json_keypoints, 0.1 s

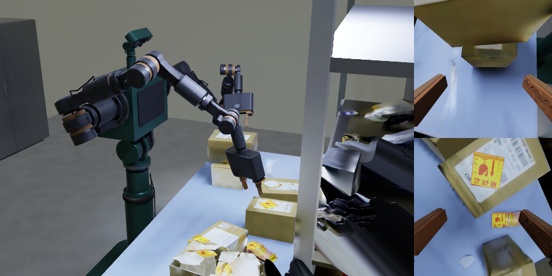R 594 -252 176, 25 13 -96, 82 -56 13, 70. L 373 318 207, 19 -56 -81, -98 -13 -14, 72. Camera 948 -1675 896, -32 88 -34, 94 34 0
{"right": {"points": [564.9, -268.5, 291.0, 557.7, -227.0, 169.9, 631.2, -277.9, 181.7]}, "left": {"points": [350.7, 384.8, 304.6, 328.3, 312.1, 201.1, 418.5, 324.1, 213.9]}}

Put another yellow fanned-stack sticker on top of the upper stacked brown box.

{"right": {"points": [556.9, -318.8, 289.0, 549.0, -285.0, 165.6, 623.1, -334.3, 180.3]}, "left": {"points": [350.8, 380.4, 306.2, 328.3, 309.2, 201.7, 418.4, 322.1, 213.8]}}
